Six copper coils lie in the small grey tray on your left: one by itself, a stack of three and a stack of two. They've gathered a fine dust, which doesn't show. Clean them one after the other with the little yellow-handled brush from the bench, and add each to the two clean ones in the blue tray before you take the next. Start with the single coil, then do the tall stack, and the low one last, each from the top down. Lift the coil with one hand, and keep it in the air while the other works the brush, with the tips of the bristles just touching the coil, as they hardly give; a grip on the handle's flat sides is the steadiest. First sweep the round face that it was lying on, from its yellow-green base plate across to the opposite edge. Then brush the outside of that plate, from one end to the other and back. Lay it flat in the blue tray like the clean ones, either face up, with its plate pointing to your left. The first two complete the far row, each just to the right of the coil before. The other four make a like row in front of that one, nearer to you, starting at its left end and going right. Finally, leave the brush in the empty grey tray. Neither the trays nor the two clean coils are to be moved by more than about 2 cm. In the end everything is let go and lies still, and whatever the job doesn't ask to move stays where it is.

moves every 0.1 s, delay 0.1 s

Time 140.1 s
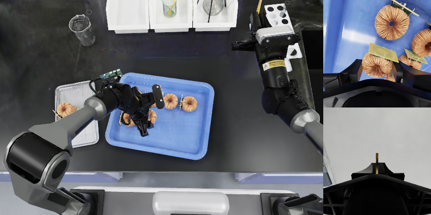C568 R552633364490491599401501490004 L477704322526596507477499597053

L493518497500505504490
L494517498500504504490
L495518498500504504490
L495517499500503504490
L496517499500504504490
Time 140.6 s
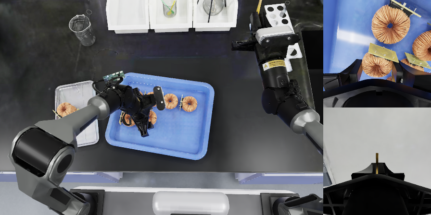C568 R552633364490491599401501490004 L477708323525597507478499598053

L496514498500504503490
L496510497501504503490
L495507497501504503490
L495507497501504503490
L494507496501504503490
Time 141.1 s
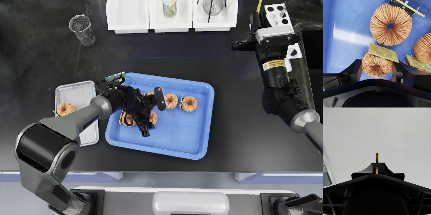C568 R552633364490491599401501490004 L478710324525597506478499597053

L494507496501504503490
L494507496500503503490
L495505496500503503490
L497504498
L497503498
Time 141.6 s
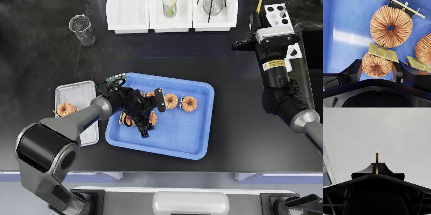C568 R552633364490491599401501490004 L477711323524597507480498598053

L497503499
L497503499
L497503499
L498503499
L498502499
L498502499
L499502499
L499502499
L499502499
L499501499
L499501499
L499501499
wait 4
L499501499499500500514
L499501499499500500511
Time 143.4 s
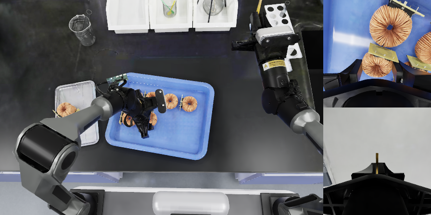C568 R552633364490491599401501490004 L477711323523597507482497598053

L499486499500500500508
L502466502
L504461503
L495457505501496498518
L486456507501493498518
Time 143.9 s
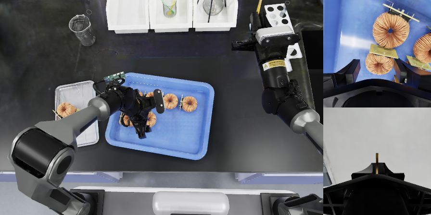C568 R552633364490491599401501490004 L475707322521598505482498598068

L484461507501493498509
L477470508502492498500
L470479509502490498500
L465484509502489498500
R487508500499498503498 L464487507501490498500
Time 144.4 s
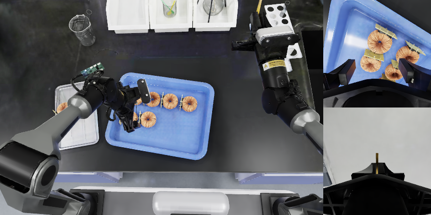C568 R552633364490491599401501490004 L464697325520598509471498596081

R474516499497494506498 L464488506501490498500
R464522497495492508498 L464488506501490498500
R471518496496493507498 L477489504501493498500
R471519494496494508498 L477490504501493498500
R469521493495494509498 L474489505501492498500
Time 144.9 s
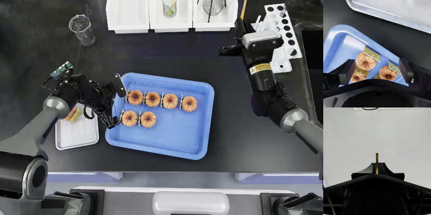C568 R542639364483494598402496483004 L448696327519598512458497591081

R464524492494492510498 L467489505501490498500
R473519493495494507498 L477490504501493498500
R473519490495494507498 L477490504501493498500
R470520488495493507498 L473489505500492498500
R465523486494492508498 L467488507501490498500
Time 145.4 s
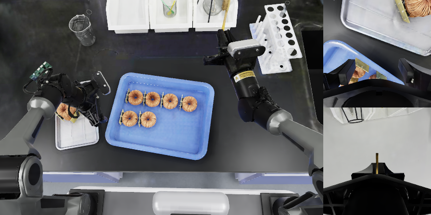C568 R531647361475498597404486475004 L434695328517598514448497585081

R473518489495494507498 L477488507501492498500
R474518487495495507498 L477488509502493498500
R472520485495494507498 L473488510502492498500
R468523482494493508498 L466488511502491498500
R475517485495494506498 L476490510501493498500
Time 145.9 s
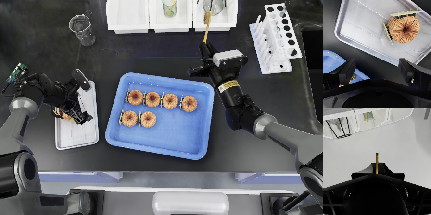C568 R519655357467503594408476468004 L420694330515598516437496578081

R475517484495495506498 L479492509501494498500
R474518481494494506498 L478493509501494498500
R470521478493493507498 L474493509501494498500
R477517482495495505498 L481492509502495498500
R477517481495495505498 L486496509502497498500
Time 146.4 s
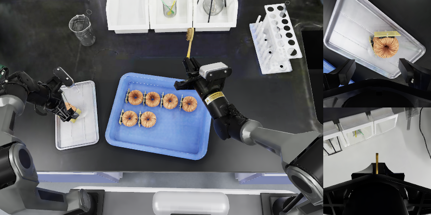C568 R507663350458508590413467463004 L408694331513598517430497571081

R476518478494495506498 L489499508
R473521474493494507498 L488501509
R480516480495495505498 L491498510503499498500
R480516478495495504498 L496502511503499498500
R479516475494495505498 L500506511504499499500
